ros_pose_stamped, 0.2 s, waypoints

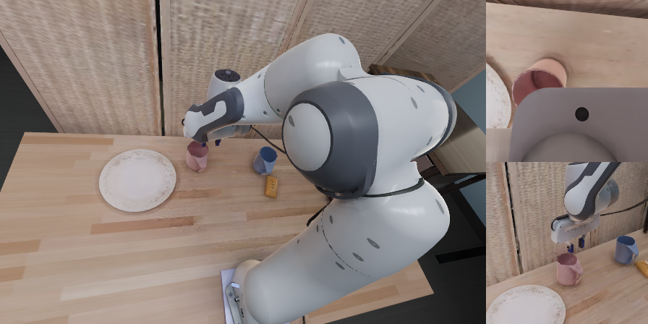R 483 117 142, 0 1 -100, 10 -99 -1, 41. Camera -1 251 804, 49 -30 -82, -16 -95 26
pose: {position: {x: 0.4834, y: 0.1170, z: 0.1418}, orientation: {x: -0.999, y: -0.050, z: 0.001, w: 0.004}}
gripper: {position: 0.0407}

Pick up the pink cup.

pose: {position: {x: 0.4845, y: 0.1203, z: 0.1265}, orientation: {x: -0.999, y: -0.050, z: 0.001, w: 0.003}}
gripper: {position: 0.0400}
